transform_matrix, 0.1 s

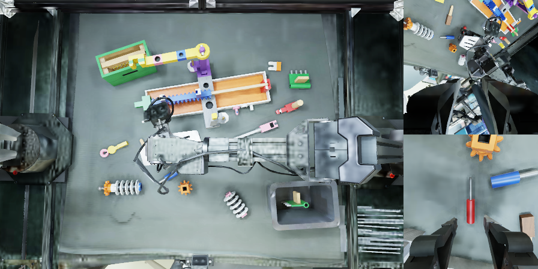R -1 59 28, 2 -10 -99, -31 95 -10, 38. L 2 300 329, 0 -68 -73, 74 -50 46, 27. Camera -5 -7 717, 7 1 -100, 1 -100 0
right matrix: -0.952 -0.306 0.024 -0.001 -0.307 0.947 -0.099 0.059 0.008 -0.101 -0.995 0.028; gripper: 0.038
left matrix: 0.677 0.736 -0.002 0.002 0.537 -0.496 -0.682 0.300 -0.503 0.461 -0.731 0.329; gripper: 0.027

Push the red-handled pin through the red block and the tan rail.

right matrix: -0.953 -0.302 0.025 0.000 -0.303 0.947 -0.106 0.058 0.009 -0.109 -0.994 0.018; gripper: 0.039
left gripper: 0.028
